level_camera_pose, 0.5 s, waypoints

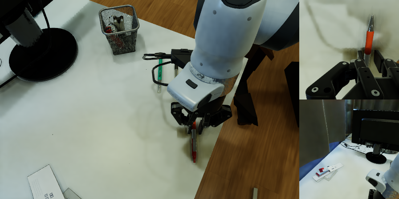R 113 527 189, -2 98 -21, 100 0 -7, 25. Camera 544, 0 89 46, 100 0 0
R528632297498598479600500493025

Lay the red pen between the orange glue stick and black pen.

R528631297498598479600500492026
